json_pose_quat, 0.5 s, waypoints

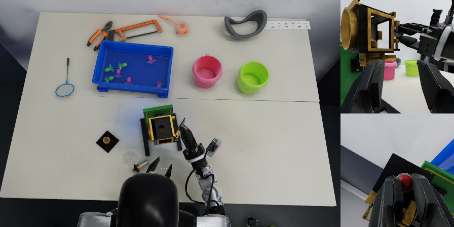R 295 -78 208, 85 43 32, 45 -26 -85, 20. L 196 -18 148, 78 -44 45, -49 -87 0, 38. Camera 24 -32 1079, 35 0 -94, 2 -100 1
{"right": {"position": [0.295, -0.078, 0.208], "rotation": [0.578, -0.555, 0.186, -0.569], "gripper": 0.020}, "left": {"position": [0.196, -0.018, 0.148], "rotation": [0.215, 0.507, -0.133, 0.824], "gripper": 0.038}}

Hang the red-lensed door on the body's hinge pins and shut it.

{"right": {"position": [0.295, -0.078, 0.202], "rotation": [0.578, -0.554, 0.186, -0.569], "gripper": 0.000}, "left": {"gripper": 0.039}}
